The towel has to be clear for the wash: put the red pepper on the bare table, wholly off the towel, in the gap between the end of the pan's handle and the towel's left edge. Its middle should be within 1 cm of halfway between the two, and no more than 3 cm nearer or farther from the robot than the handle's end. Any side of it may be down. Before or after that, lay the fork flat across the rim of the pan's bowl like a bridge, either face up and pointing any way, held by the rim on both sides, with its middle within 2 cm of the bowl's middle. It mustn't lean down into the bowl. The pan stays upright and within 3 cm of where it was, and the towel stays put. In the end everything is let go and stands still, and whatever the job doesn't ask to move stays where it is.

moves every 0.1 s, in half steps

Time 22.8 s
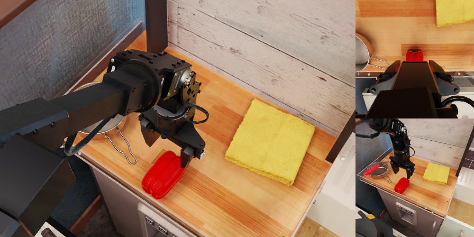C558 R498633321498600499419499559050

R556406485
R574416476
R552452481502506498500
R521482491
R501498496
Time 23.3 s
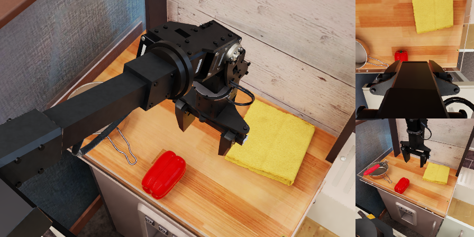C558 R509620318499600501420499560050

hold
hold
hold
hold
hold
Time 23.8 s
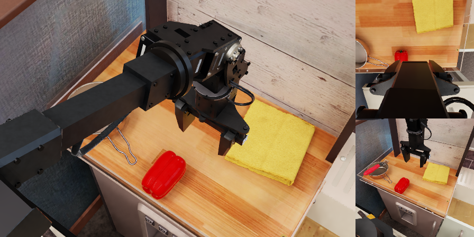C558 R509620318499600501420499560050

hold
hold
hold
hold
hold
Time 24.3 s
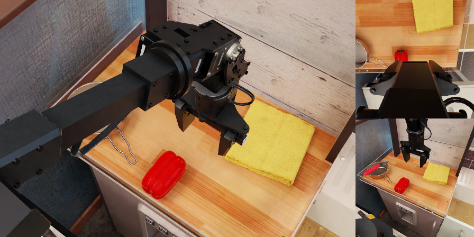C558 R509620318499600501420499560050

done
